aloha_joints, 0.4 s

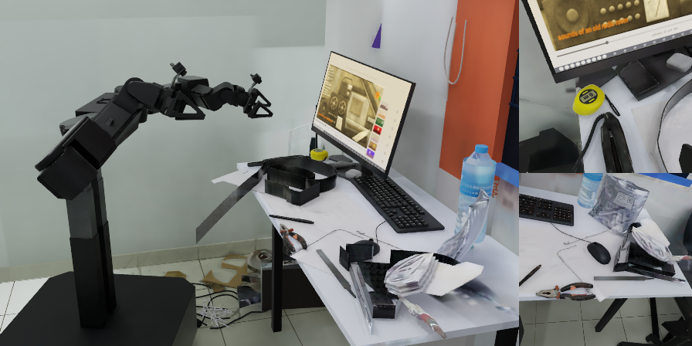R joints -103 74 62 -141 -67 -45 81, 348 -289 362, 94 2 -35, 14 -94 31, 99. L joints 80 -69 -77 127 59 62 -53, 466 362 221, 89 21 -40, 16 -98 -15, 92. Camera 660 -1700 725, -10 93 -34, 99 11 0
[1.399, -1.213, -1.342, 2.217, 1.038, 1.090, -0.924, 0.92, -1.806, 1.285, 1.088, -2.463, -1.175, -0.783, 1.408, 0.99]

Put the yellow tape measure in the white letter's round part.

[1.307, -1.143, -1.330, 2.078, 1.101, 1.115, -0.825, 0.92, -1.806, 1.285, 1.088, -2.463, -1.175, -0.783, 1.408, 0.99]
